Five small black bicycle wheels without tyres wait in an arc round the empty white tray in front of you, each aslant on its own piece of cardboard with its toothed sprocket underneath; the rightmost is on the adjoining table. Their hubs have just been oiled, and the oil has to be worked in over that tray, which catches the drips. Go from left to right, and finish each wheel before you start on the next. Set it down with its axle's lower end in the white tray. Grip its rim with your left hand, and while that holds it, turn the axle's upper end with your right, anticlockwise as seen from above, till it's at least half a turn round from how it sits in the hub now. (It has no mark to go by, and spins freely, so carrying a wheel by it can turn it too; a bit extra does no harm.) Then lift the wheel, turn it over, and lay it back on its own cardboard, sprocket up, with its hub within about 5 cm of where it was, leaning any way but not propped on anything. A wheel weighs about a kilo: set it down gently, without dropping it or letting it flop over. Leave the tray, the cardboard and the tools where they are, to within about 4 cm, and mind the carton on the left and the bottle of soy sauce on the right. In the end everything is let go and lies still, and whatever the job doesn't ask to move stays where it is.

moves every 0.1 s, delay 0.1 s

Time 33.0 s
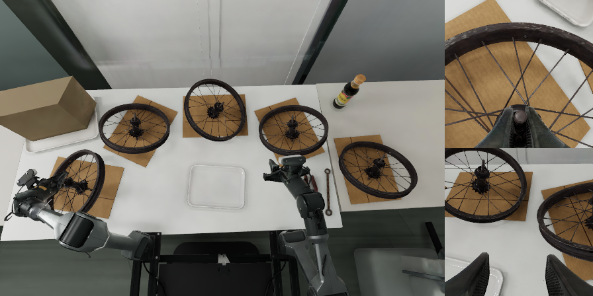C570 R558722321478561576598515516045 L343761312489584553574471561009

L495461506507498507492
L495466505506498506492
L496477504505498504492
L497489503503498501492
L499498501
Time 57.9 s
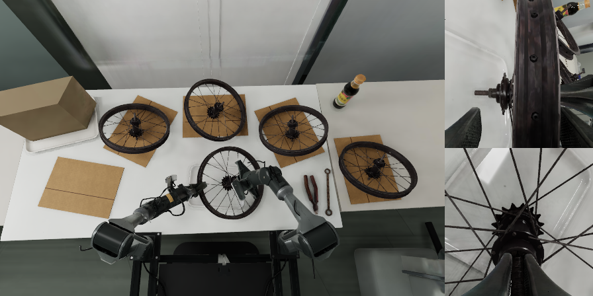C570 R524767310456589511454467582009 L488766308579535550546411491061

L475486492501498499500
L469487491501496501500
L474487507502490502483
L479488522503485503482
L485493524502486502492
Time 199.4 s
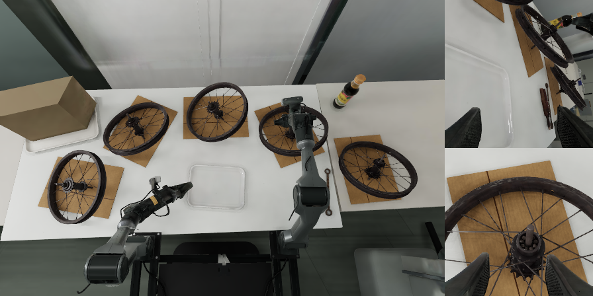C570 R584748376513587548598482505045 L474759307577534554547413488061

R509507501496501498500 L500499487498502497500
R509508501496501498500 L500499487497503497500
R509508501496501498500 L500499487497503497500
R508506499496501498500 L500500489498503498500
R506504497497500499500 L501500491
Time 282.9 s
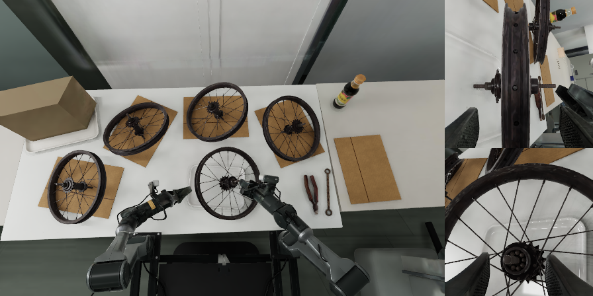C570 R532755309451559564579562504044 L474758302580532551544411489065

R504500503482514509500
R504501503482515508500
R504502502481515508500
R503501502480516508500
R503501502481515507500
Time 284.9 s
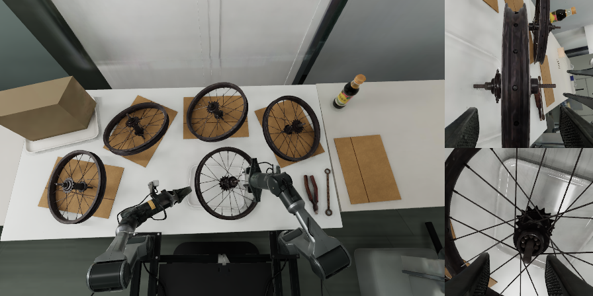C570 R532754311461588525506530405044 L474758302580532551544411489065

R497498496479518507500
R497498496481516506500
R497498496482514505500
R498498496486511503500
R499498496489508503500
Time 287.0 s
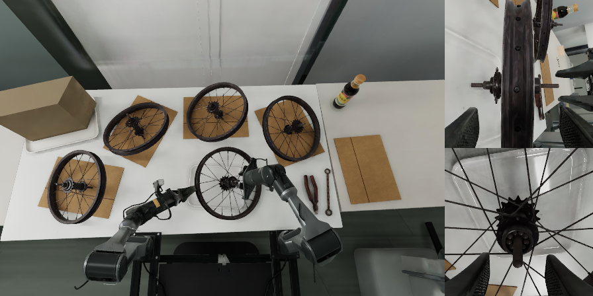C570 R526760310457590509476498403044 L478761303580533550543410490065

R493514501 L509504506
R494512501 L511504507
R495513501 L511503508
R495512500 L510502508
R497510499 L507500506
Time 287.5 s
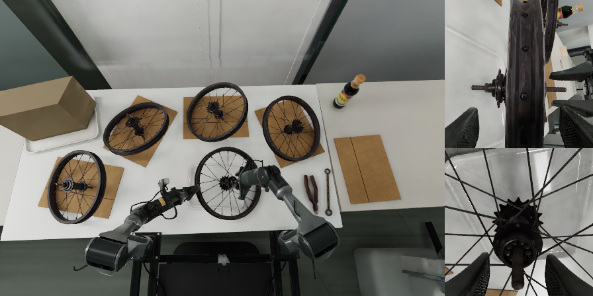C570 R524765310457590509476498403044 L482764305580534550544410491065

R498507499 L507500506
R499505499 L507500506
R500504499 L508500506
R500504499 L508500506
R500504499501498500460 L506499505502501501460
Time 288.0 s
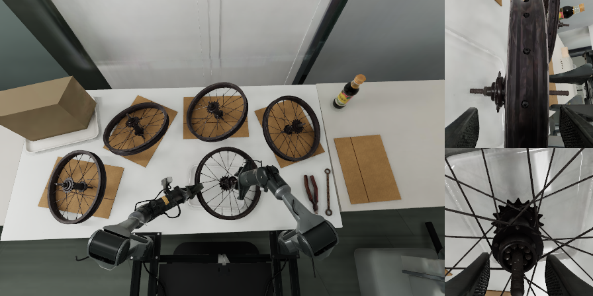C570 R523766310457590509476498403044 L485765306579534550544411491065

R500503499501498500460 L504498504502501501460
R500502499500499500472 L502498503502501500460
R500501499500499500492 L501500501501501501469
R500501499500500500492 L501501501501501501470
R500501499500500500492 L501501500501501501470
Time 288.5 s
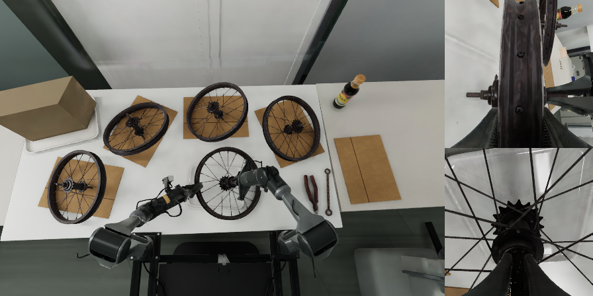C570 R523767310457590509477499403009 L486764307580533551543410490031

hold
R500500499505490498492
R500500499510479497492
R500500499519461494492
R500501499525448492492
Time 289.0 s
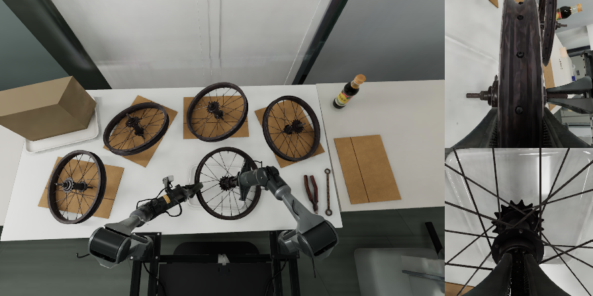C570 R523767310457590510485503401009 L486764307580533551544411490031

R500500500529441491492
R500500500531439490492
R499500500531438490492
R499500500531437490492
R500500500532437490492
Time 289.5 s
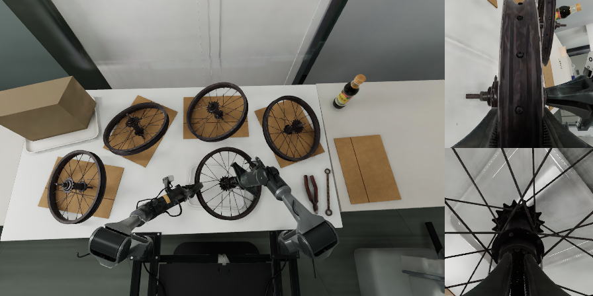C570 R523767311457590510565538435009 L486764307580533551544411489031

R499500500532437490492
R500500500532437490492
R500500500532437490492
R500501500532437490492
R500500500531437490492
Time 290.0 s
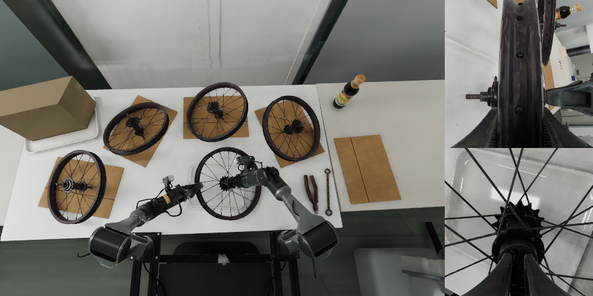C570 R522766311457590511588538528009 L486764308580533551544411489031

R500500500531437490492
R500501500531437490492
R500500500532437490492
R500500500531437490492
R500500500531438490492
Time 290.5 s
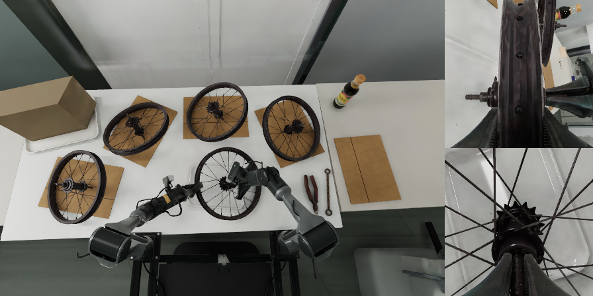C570 R521766310456589512530502595009 L486764308580533551544411489031

R500500500531438490492
R500500500526448492492
R499500501521458493492
R500500501513475496492
R500500501506488498492
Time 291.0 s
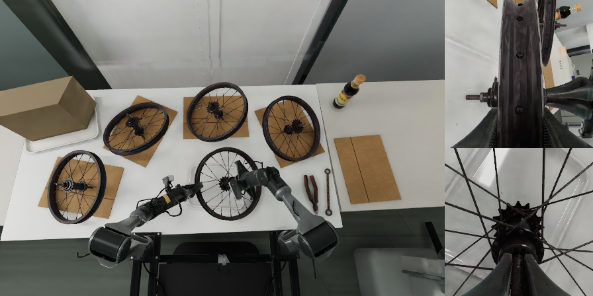C570 R522766309456589511457468585009 L486764308580533551544411489031

R499500501502496499492
hold
hold
R500500501500500500536 L500501500499500500532
R500500501500500500536 L500501500499500500532
R500500501500500500526 L500500500500500500526
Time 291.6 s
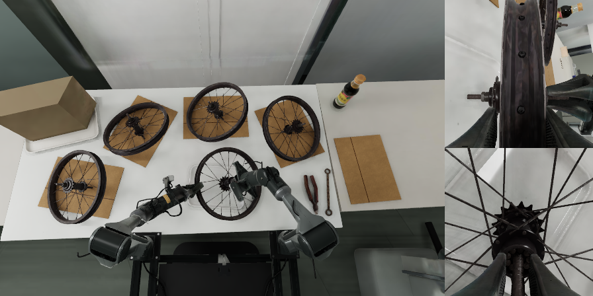C570 R522767309456589511451466581018 L486764308580533550544411489036

R500498501501500500507 L501494501501500498506
R500498501 L502493501501500497500
R500498501 L501493501
R500498501 L501493501
R505489500 L494491496
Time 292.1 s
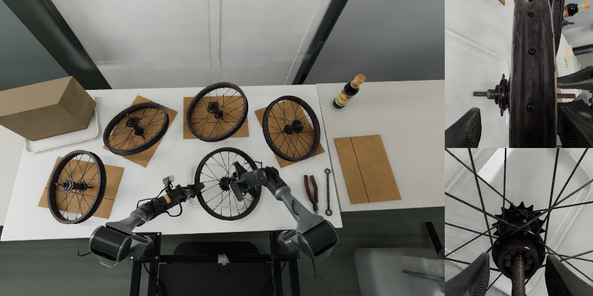C570 R521767309456589511451466580044 L486766307579536550546412491062

R510480499 L486489492
R519472500499503501500 L479488488503500502500
R527467503498506501500 L476490484504500505500
R524473502498505500500 L480494486503500505500
R528484507496509501500 L486496493506499508482
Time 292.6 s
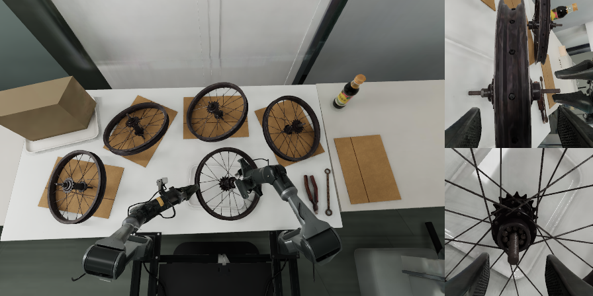C570 R527759311455589512454465582044 L480760304580533551545412486062

R534493513494514502500 L492495499509499511482
R531497513495513502500 L494496503509498511492
R531498513495515504500 L498491507512498512500
R533500513494517506500 L502486510515499513500
R525500510494513505500 L501488510512498510500
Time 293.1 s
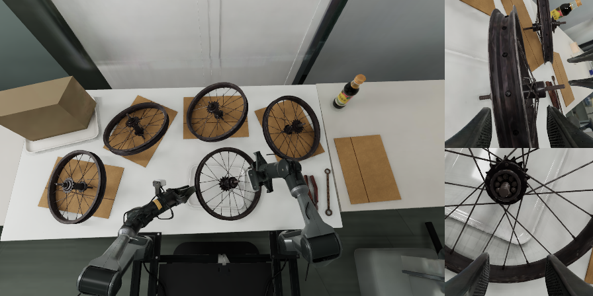C570 R540757317456588517472469591044 L478756303575536555556422474044

R526502508494513506500 L504485511513498511500
R531502508493516507500 L508482511514499514500
R536501509493519508500 L513480512515500517500
R536502507493520509500 L515482512514500519500
R534501505494521510500 L517486510512501520500
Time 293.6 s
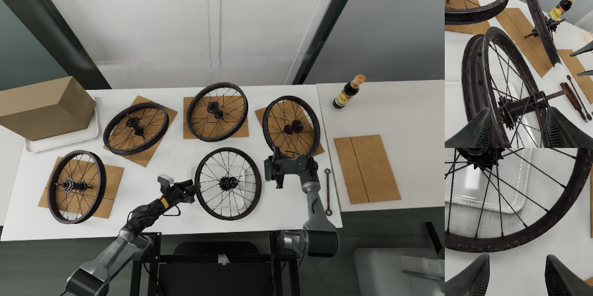C570 R552758322455587521494473596044 L483750306571538559567438460044

R533501503494521511500 L518490509511501522500
R530501500494521512500 L520496507509502523500
R528501499494521512500 L520500506509502524500
R524500498495521513500 L521504504507503525500
R522499497495521513500 L521506502506503525500
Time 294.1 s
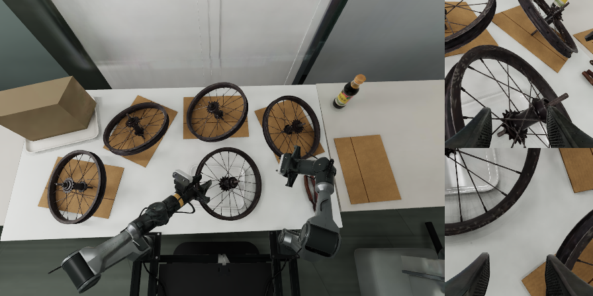C570 R567757326454583531526479594044 L493744309563547562578466447044

R518498496495521514500 L522508500504503525500
R516496496496521514500 L522510498503502525500
R510494496496521515500 L521511497503503525500
R506492496497520515500 L521512496502503525500
R500488496498520515500 L521514495502503526500
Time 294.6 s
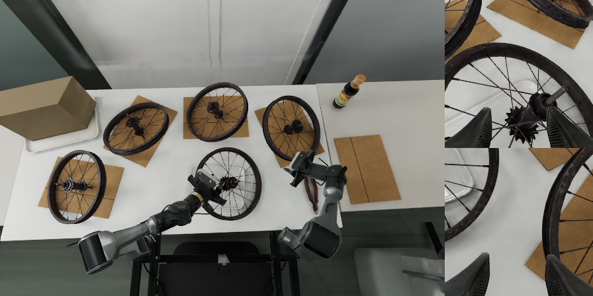C570 R578757326453577543558491581044 L506745308548562562579499439044

R496485496498520516500 L522514494501504526500
R490483496498520517500 L522515492501504526500
R487483497498519517500 L522515491500504526500
R482481496498518518500 L519513491500504524500
R479480496498518519500 L516512492500504522500
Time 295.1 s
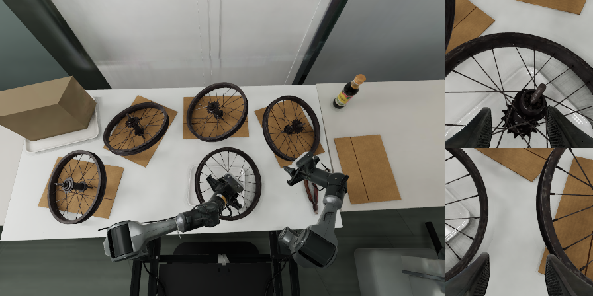C570 R576752326452570553579507562044 L519749306530574560570526433044

R477481496498516518500 L509510494500502517500
R479483497498513516500 L503507496499501512500
R482486497498511513500 L499506497499500509500
R487489498499508510500 L498504498499499506500
R489491498499506508500 L497504498499499504500
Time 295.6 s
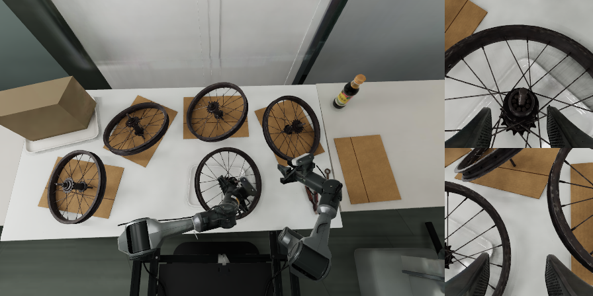C570 R569745324450562560586526544044 L524751304519578559561538430044

R491492498500505507500 L496504498499499503500
R491492498500504507500 L496504498499499503500
R491492498500504507500 L496504499499499503500
R492493498500503506500 L496504499499499503500
R492494498500503505500 L497503499
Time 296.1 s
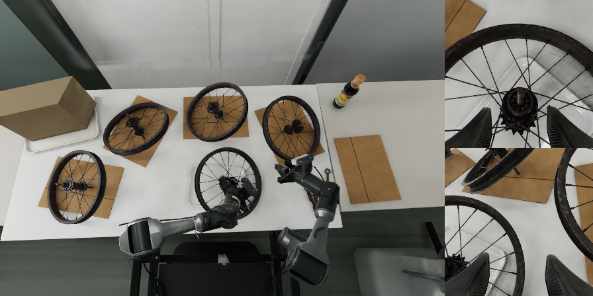C570 R566743323449559562586533539044 L524752304518579559560538430044

R493494498500504505500 L498501499
R494495499500503504500
R497496500500502503500
R498497500
R498497500
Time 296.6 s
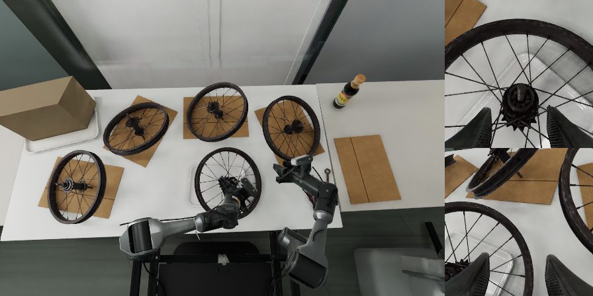C570 R564742323449558563586537536044 L523752303517579559560539430044

R498497500
R498497500
R498498499
R499499499
hold
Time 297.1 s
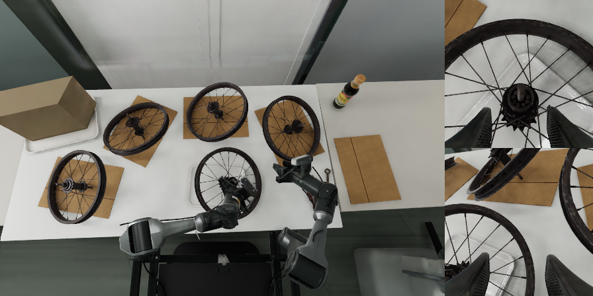C570 R564741323448557564586538536044 L523752303517579559560539430044

hold
hold
L501508504
L502516509
L503524514
L504529518500499499500
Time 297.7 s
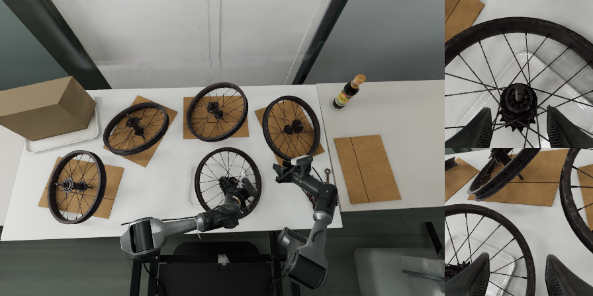C570 R564741323448557564586538535044 L523755304516580558559539430044

L504525519
L503519517
L503515515
L503513513501499498500
L502509510501499498460
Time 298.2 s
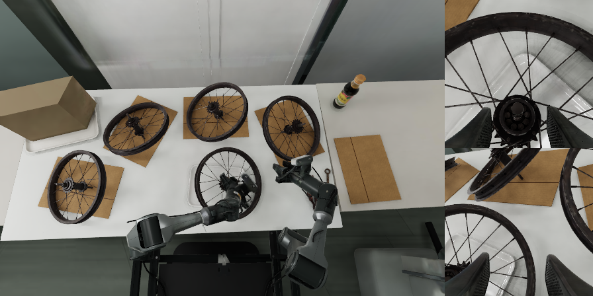C570 R564741323448557564586538535044 L525764309515580558560539430044

L501505506501500498460
L500502505501500499472
L500501503500500499492
L500502502500501499492
L501501502501501499492
L503495504502501497492
L504488505503501496492
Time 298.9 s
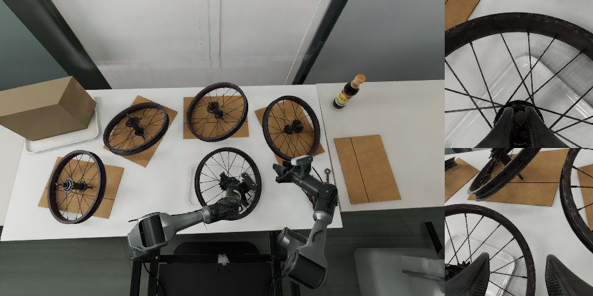C570 R564741323448557564586538535044 L525765311515580558561539431009

L505482505503501496492
L506475505504502495492
L505468506504502495492
L505460506504502495492
L505453506504502495492
L504445506504501495492
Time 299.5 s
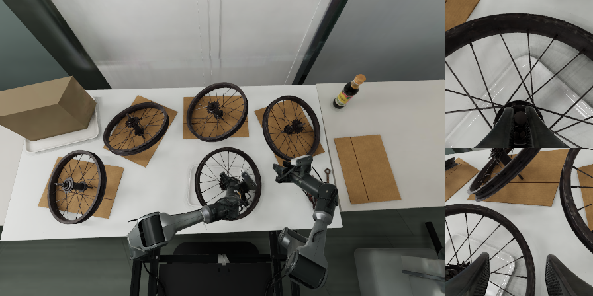C570 R564741323448557564586538536044 L525765311516580558561538430009

L505447506505501494492
L504451507507502494492
L504455508507502494492
L504457508507502493492
L504456508507502493492
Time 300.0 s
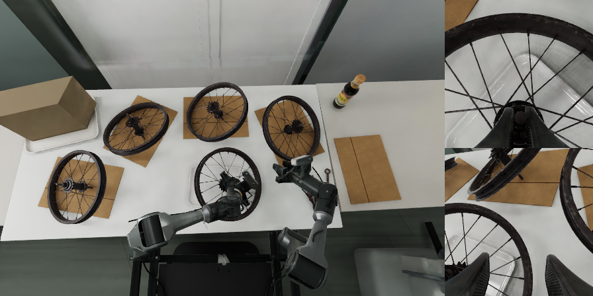C570 R564741323448557564586538536044 L525763310514582556561537430009

L505456508507502493492
L504461507506502494492
L503473506505501496492
L501487504503501498492
L500498502
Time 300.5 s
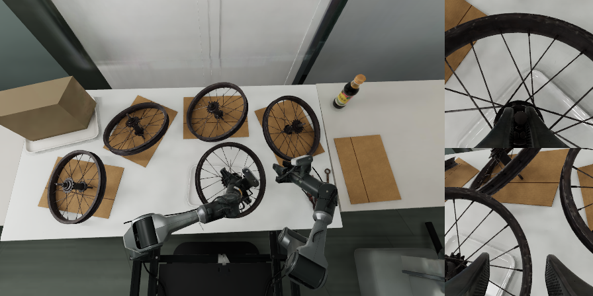C570 R564741323448557564586538536044 L526752312520578560562537431009

L500503500
L500503499
L501503499
L501503499
L501502499
L501502499
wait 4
R499496500500502502500 L499498500500501498492
R498493500499503505500 L496497499499501496492
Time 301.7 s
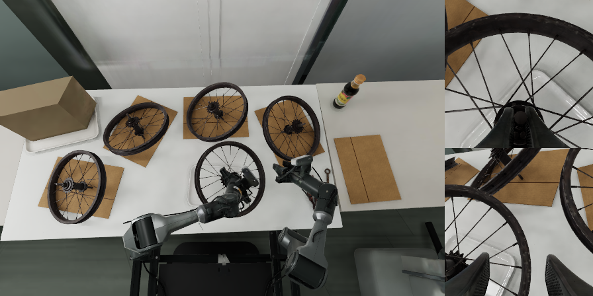C570 R564741323448557564586538536044 L526752312519578560562538431009

R496487500498507510500 L490491498498502491492
R495482500498509515500 L485484497498502487492
R494476500498511518500 L479478495497501481492
R493474499497511520500 L477475492496501477492
R494473498497511521500 L477475488495501474492
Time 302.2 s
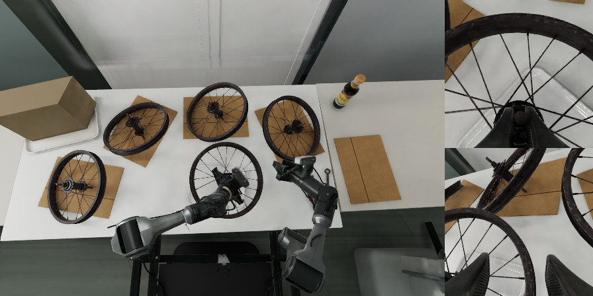C570 R563735323448550569583550525044 L519749311530576558563530429009

R495473498497512521500 L479474486494500472492
R496471498498512521500 L483474484494499471492
R496471498498511522500 L486472484494498469492
R497471498498511522500 L491469485493497468492
R498471497498511522500 L494466486493497468492
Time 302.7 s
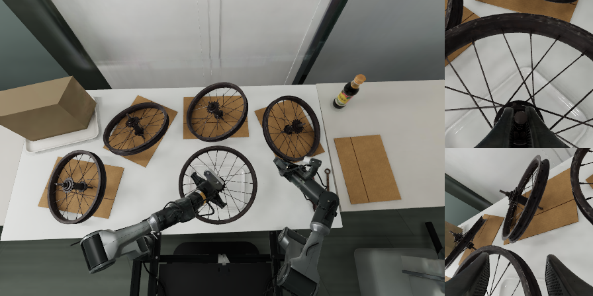C570 R561725323449539577568572509044 L505743306549568555570507429009

R499471496498511522500 L499462488492495467492
R500471496498510522500 L502458490492495466492
R501471496498510521500 L506454495491493466492
R502470496499510521500 L509450498490492466492
R502470496499510521500 L513446503489491466492
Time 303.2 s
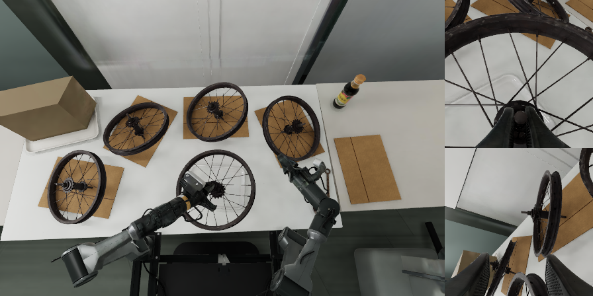C570 R562716321452527584545589496044 L499737302561558554575480436009

R504470496499510522500 L514443507488490465492
R505471496499510522500 L517438514487488465492
R506471496500510522500 L519433518487488464492
R507471495500510522500 L520430525487487464492
R509471495500511522500 L521433530486487466492
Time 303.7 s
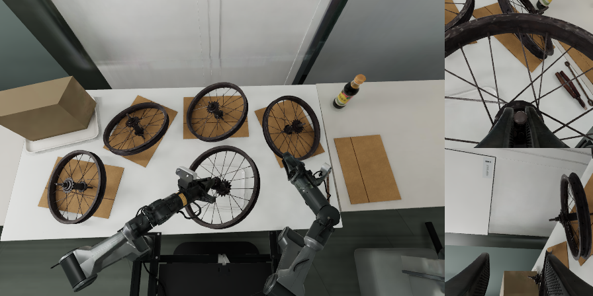C570 R562706319457516589515598490044 L500726305567551555575453453009

R508473495501510519500 L522439535486487469492
R509477496501509518500 L522442538486487470492
R507482497501507512500 L519450531489489473492
R506485498501505509500 L519451532489490473492
R505487498501504507500 L520450535487490472492
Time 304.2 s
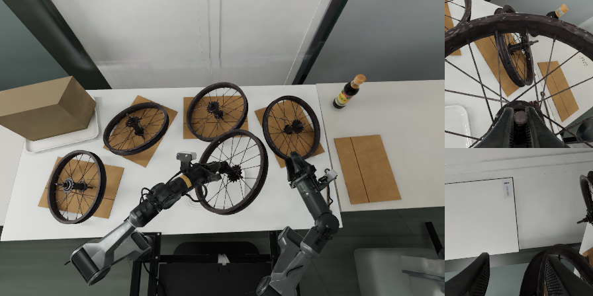C570 R565699317465507593491599489044 L505715316568547557569434471009

R504489499501503505500 L518451534488491473492
R503491499501502503500 L519450537489491471492
R503493500 L520449539488491470492
R502493500 L519452536489492472492
R501494500 L521452536487493471492
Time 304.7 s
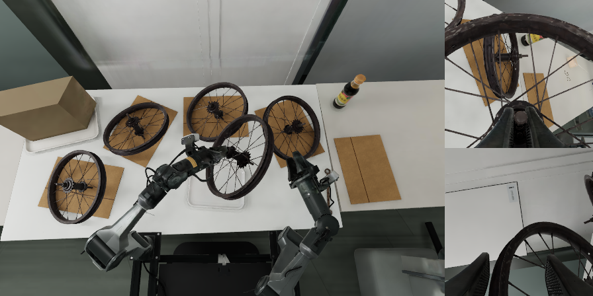C570 R566697317467506594485598489044 L511709329570545555560421487009

R501494500 L524452536486495469492
R501495500 L521455529488495471492
R501497500 L525454523487497471492
L528454517486499471492
L526455512486499472492
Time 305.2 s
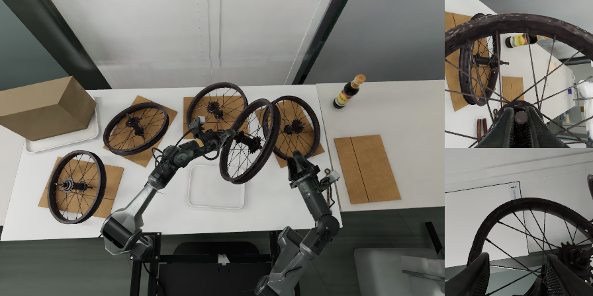C570 R565695316467505594485598490044 L519705341576541550548412499009

L524456505486500473492
L521457500487500475492
L519458497488500476492
L517458496489499477492
L514458496489499477492
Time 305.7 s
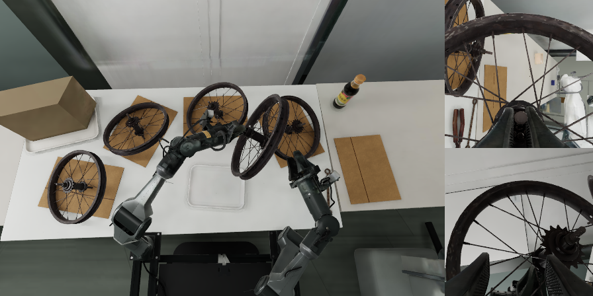C570 R566695316468505595485598490044 L527704344582538543539408506009

L511459496490498479492
L511460495490498479492
L511460494491498480492
L512460493490499480492
L512459492490499479492
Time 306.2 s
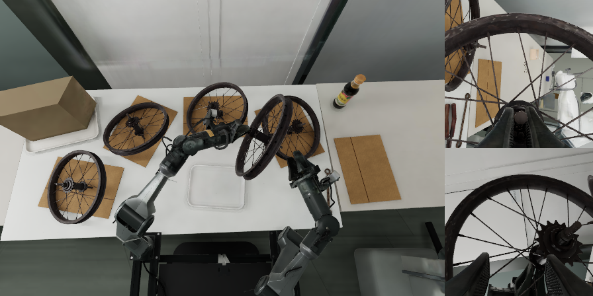C570 R566695316468505595485598490044 L530703343584537540537407508009

L510459493490498480492
L507460495491497480492
L505460496492497481492
L504460497492497481492
L504461498492497481492
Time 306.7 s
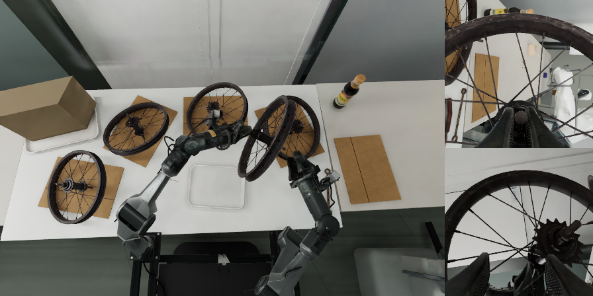C570 R566695316468505595485598490044 L532703342585536538535407510009

L503461498492497481492
L503464498493497483492
L502471498494497486492
L501479497496498490492
L500488496497500494492
